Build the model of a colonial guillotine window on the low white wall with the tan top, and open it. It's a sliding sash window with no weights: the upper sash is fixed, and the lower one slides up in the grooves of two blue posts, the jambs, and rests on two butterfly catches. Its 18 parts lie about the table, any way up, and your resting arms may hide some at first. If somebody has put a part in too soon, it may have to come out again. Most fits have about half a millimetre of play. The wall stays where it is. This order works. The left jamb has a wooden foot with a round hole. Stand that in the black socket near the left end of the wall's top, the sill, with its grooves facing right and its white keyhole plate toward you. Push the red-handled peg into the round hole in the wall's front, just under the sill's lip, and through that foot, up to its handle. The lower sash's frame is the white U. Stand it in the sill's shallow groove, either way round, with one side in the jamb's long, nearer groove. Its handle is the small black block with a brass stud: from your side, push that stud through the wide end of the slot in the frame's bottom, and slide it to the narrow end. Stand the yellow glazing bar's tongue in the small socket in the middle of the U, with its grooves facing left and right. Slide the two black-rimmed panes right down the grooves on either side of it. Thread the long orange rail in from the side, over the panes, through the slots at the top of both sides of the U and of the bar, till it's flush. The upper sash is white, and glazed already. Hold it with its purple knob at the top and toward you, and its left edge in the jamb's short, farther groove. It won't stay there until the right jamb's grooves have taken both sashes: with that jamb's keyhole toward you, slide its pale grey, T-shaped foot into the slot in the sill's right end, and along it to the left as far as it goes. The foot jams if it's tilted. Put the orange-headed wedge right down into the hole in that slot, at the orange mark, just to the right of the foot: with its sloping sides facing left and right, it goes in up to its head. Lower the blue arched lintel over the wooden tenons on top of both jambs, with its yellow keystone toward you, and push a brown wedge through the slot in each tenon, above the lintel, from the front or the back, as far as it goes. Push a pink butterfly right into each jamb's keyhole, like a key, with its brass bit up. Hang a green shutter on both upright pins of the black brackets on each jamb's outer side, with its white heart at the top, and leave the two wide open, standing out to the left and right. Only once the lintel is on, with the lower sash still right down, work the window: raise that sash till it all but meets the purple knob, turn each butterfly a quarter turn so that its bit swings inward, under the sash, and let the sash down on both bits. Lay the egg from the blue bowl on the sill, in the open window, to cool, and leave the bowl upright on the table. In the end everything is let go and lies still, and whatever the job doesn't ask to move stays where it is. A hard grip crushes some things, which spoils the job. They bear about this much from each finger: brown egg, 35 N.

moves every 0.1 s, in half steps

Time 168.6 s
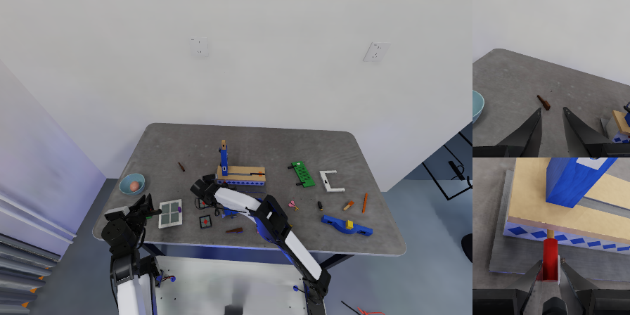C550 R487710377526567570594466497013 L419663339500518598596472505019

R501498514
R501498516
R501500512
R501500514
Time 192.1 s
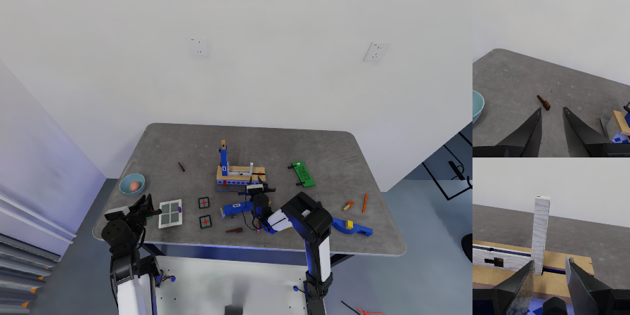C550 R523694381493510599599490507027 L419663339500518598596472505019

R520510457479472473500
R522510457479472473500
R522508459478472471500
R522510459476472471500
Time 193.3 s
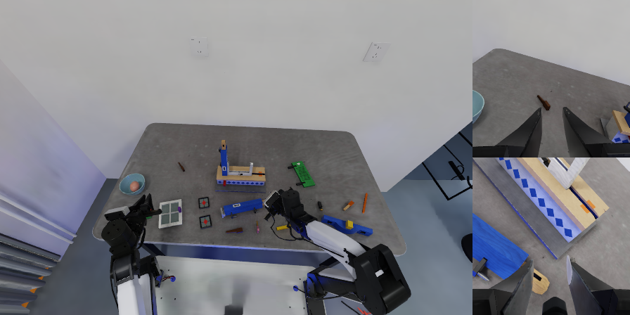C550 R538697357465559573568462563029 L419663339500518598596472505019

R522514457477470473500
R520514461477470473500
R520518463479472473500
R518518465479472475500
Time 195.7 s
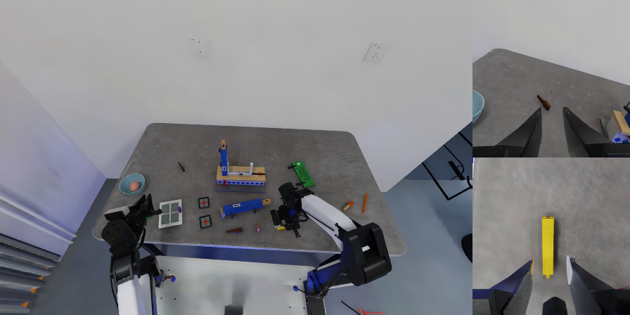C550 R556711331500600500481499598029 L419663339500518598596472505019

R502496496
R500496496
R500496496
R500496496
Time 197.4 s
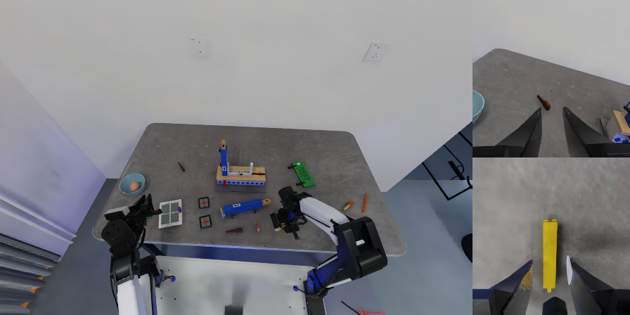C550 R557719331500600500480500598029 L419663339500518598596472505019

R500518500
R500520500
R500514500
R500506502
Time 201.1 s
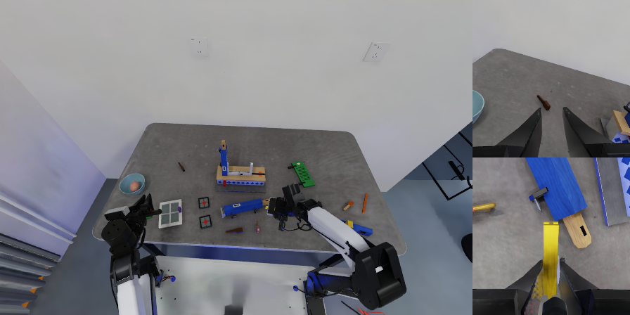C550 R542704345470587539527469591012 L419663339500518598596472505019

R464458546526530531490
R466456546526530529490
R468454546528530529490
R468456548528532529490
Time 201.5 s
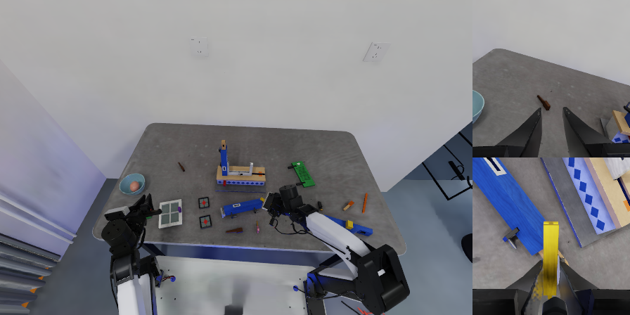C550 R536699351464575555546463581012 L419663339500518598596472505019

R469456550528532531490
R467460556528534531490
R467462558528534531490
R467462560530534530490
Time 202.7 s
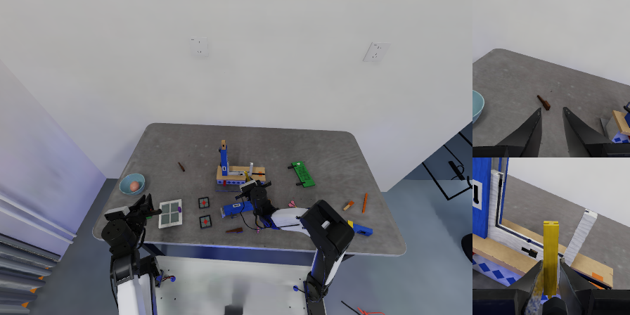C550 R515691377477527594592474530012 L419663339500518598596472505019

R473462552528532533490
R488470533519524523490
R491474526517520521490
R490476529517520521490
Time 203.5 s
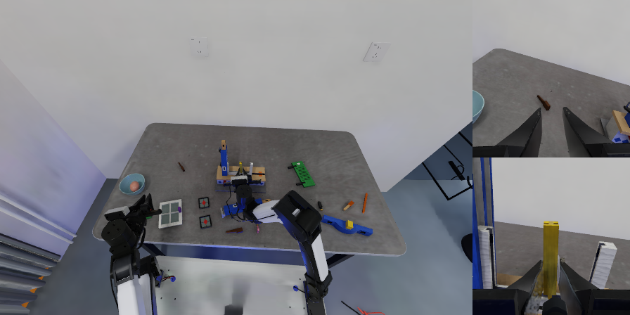C550 R507687389495505600599492505012 L419663339500518598596472505019

R497498512509512512490
R499496512509512512490
R499496512509512512490
R499496510507510512490
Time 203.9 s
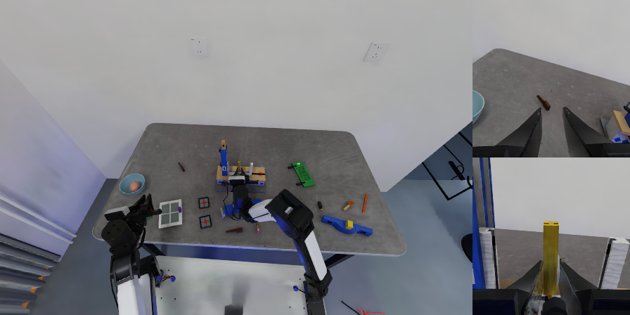C550 R505688391499502600600496501012 L419663339500518598596472505019

R500496508507508510490
R504494504504508508490
R506492502502506506490
R506492502502504504490
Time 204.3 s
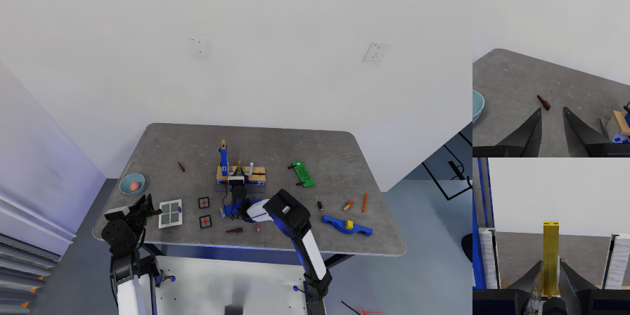C550 R505689391501500600600498499012 L419663339500518598596472505019

R504492502
R504492502
R504492502
R504496502
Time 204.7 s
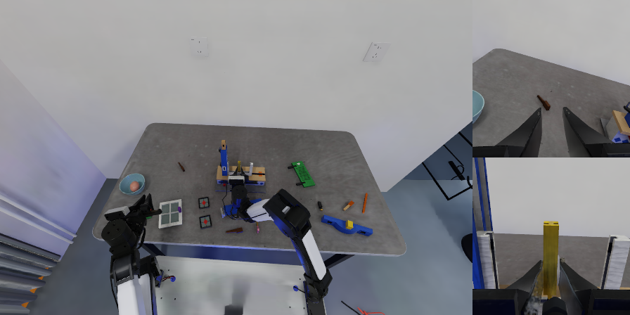C550 R505688391502500600600499498012 L419663339500518598596472505019

R502496500
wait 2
R500500502500502502490
R500502502498502504490
R500508500
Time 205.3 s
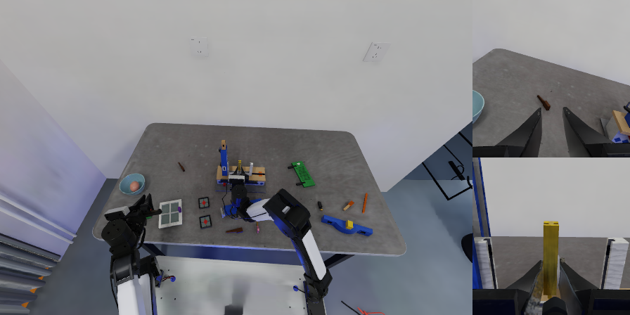C550 R505688392503499600600501497012 L419663339500518598596472505019

R500516500
R498518500
R498522500
R500518500
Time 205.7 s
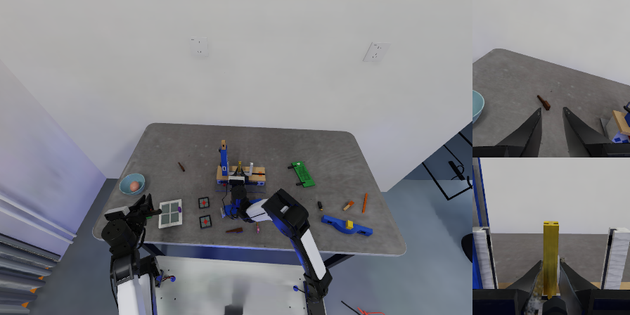C550 R505690392504500600600501496012 L419663339500518598596472505019

R500516498
R500512500
R500512500
R500512500
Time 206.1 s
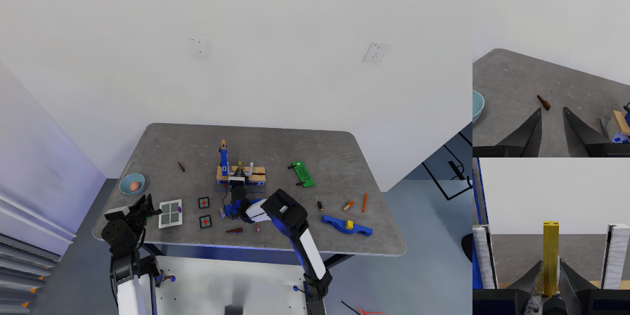C550 R505690392504499600600502496012 L419663339500518598596472505019

R500512500
R498512500
R500512500
R500510500
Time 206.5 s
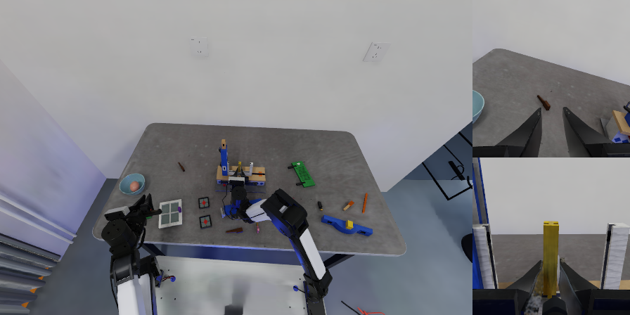C550 R505690392504499600600502496012 L419663339500518598596472505019

R500510500
R500510500
R500504500
hold
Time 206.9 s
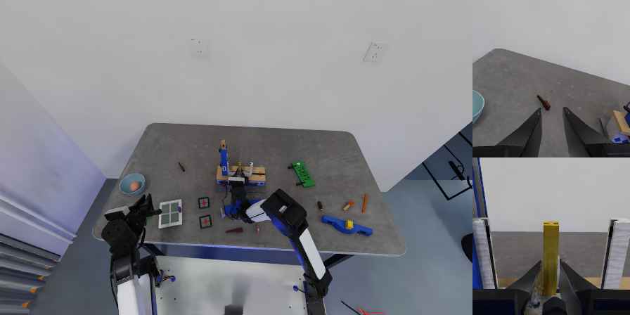C550 R505692392504500600600501496012 L419663339500518598596472505019

hold
R500500500500500498514
R500500500500500498514
R500500500500500500510
R498496498
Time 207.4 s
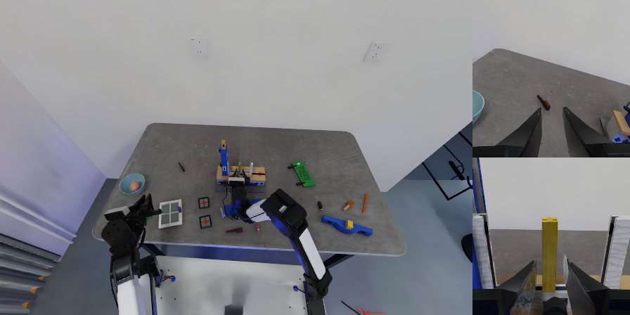C550 R506693392504501600600500496024 L419663339500518598596472505019

R498494498
R498494498
R501494478502498500500 L508514508489492491540
R502494458500496500500 L517528515481484481540
R522476455500486500500 L513534515477474479540
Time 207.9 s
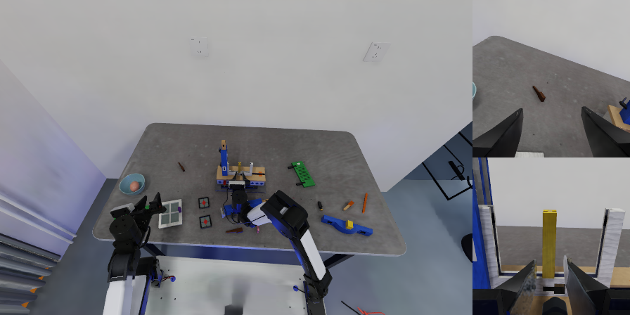C550 R506693386501502600600499499024 L423667340499525597594467509058

R546458464500476500500 L507532512479470481524
R547456475500474502500 L502522508485472485511
R545460474500470502500 L506522508485474485500
R544464468498466500500 L513524509483474483500
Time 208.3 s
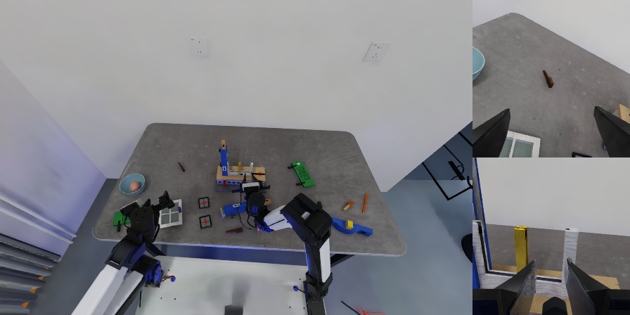C550 R517686380484503599599499516024 L427672343489538592588460527075

R541468474498470500500 L513522509485476485500
R541468472496470498500 L513522509485476485500
R546470467496466498500 L517524511485476483500
R541470472498470498500 L515524509487478485500
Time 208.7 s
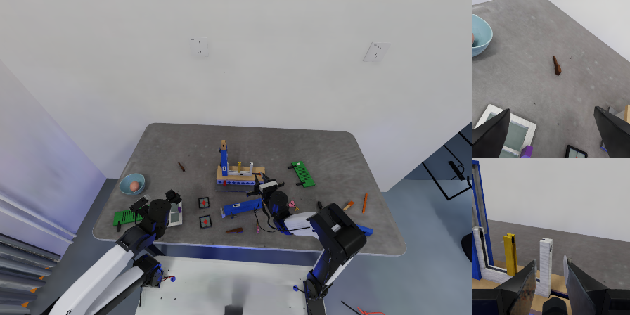C550 R526680376469505595595499532024 L430676345483547586581457540075

R538474468496470498500 L514524507485478485500
R544472464494466496500 L517524509483476485500
R540474468496470498500 L517524509485480487500
R538476466496468496500 L514526507485478487500
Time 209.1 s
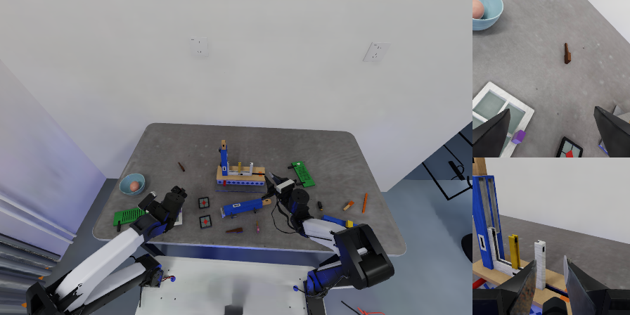C550 R536674370450508586587500550024 L435681347477559577569454556075

R544474462494464496500 L517526509485478485500
R538474466496468496500 L514524507485480487500
R536476464494468496500 L518526507483480485500
R546472462496466496500 L522530509481480483500
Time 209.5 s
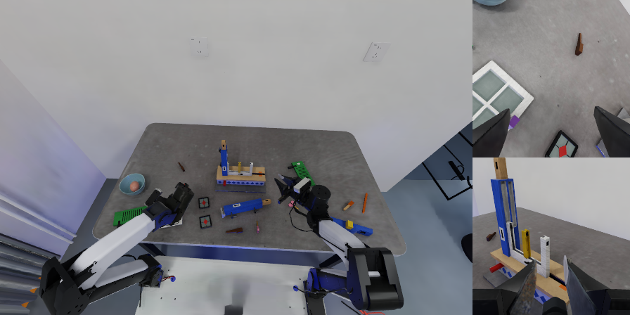C550 R545669364435511575576502565024 L438685349474569568557454568075

R540472464496468496500 L518528507483482485500
R536470460496468498500 L518528505483480485500
R542464458498468500500 L520530507481478485500
R534470462500474500500 L516528505483482487500
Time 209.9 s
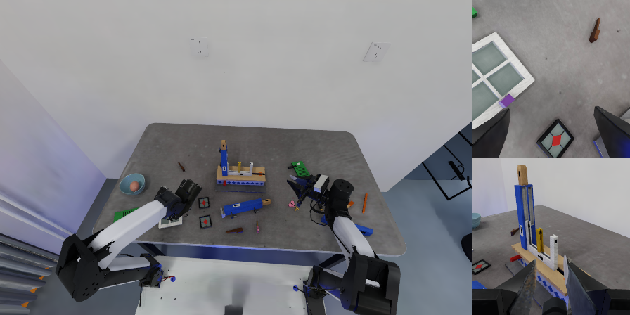C550 R554663358423513562563503578024 L443690351474578557544457579075

R513484475500484500500 L516530505481480485500
R499494488500492500500 L522534509477476483500
R498494496 L529538510475474479500
R498492498 L528542507473472479500
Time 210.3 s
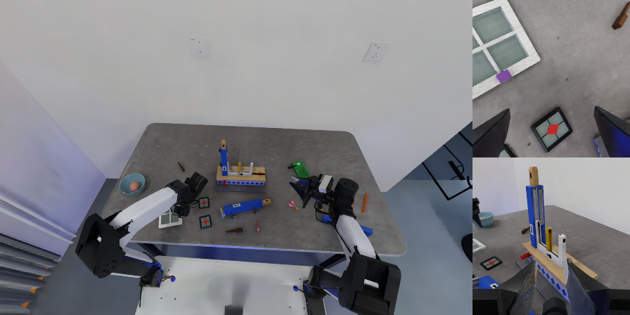C550 R555662356420513558559504581024 L448696354477587544530463588075

R500492498 L528540509473472479500
R500492498 L528542507473472479500
R500494498 L526540507473472479500
L526540505471472480500
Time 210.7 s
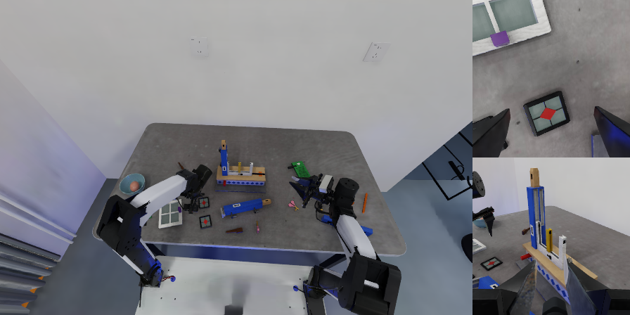C550 R555662356419513558558504581024 L455703357486596525507476597075

L514528499479482487500
L514526497481484489500
L514524501481484489500
L516528501481484489500
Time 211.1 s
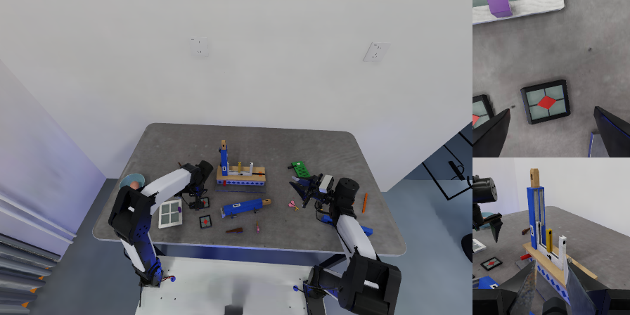C550 R555662356419513558558503581024 L459707359493599514495485599075

L506518496486488495500
L504516494488490497500
L504516496488490497500
L506518496486490497500
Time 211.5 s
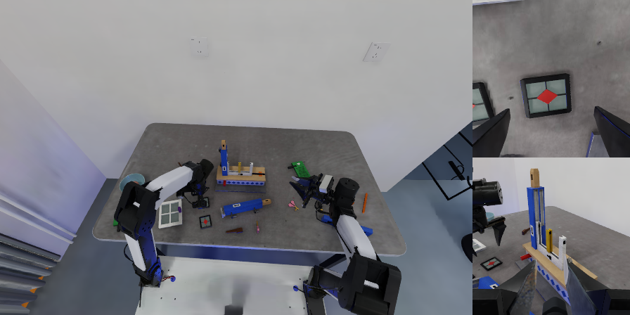C550 R555662356419513558558503581024 L461709360497599510489490599075

L504518496486490497500
L504518496486490497500
L504518494488490495500
L502514492490494499500
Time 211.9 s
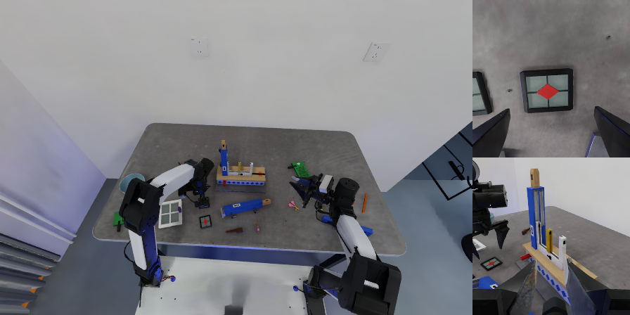C550 R555662356419513558558503581024 L463711361501600504484496599075

L498508494492496500500
L494508492494498502500
L493508490494498502500
L493508490494498502500
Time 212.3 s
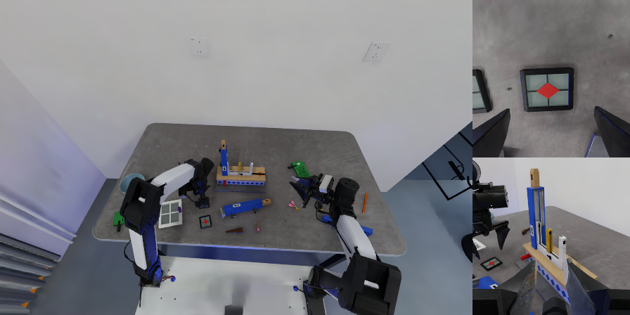C550 R555662356419513558558503581024 L463712361502600503483497599075

L494506492494498502500
L494506492
L498502496
L500500498
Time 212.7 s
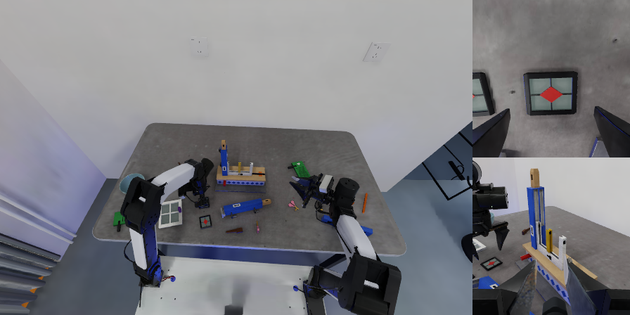C550 R555662356419513558558503581024 L463712360501600501482499598075

hold
hold
L500516500
L500528500
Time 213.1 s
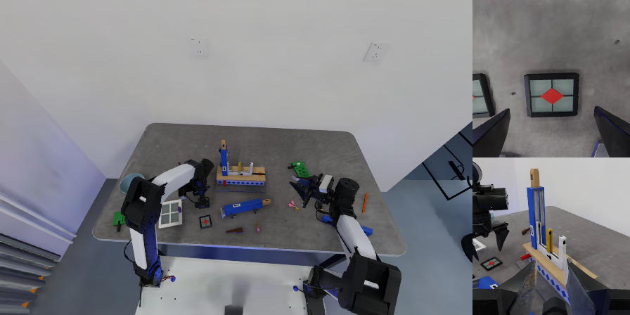C550 R555662356419513558558503581024 L463714360501600500482500598075

L500526502
L502520504
L502518504
L500518504
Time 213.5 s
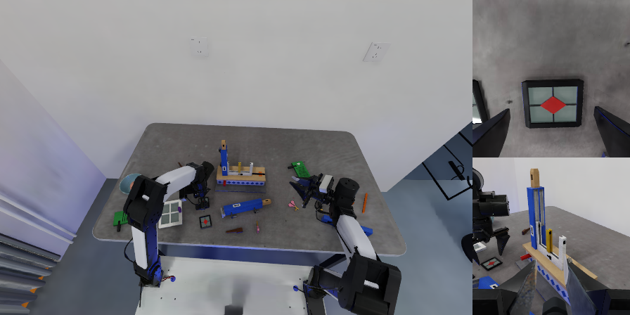C550 R555662356419513558558503581024 L463718360501600500482500598075

L500516504
L500512502
L500512502
L500514502
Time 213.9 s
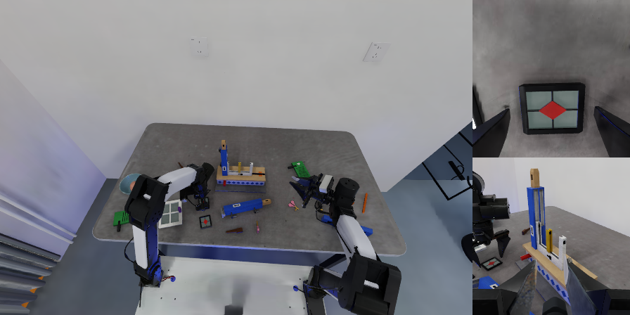C550 R555662356419513558558503581024 L463721360501600500482500598075

L500516502
L500510502
hold
L500502502502498500460
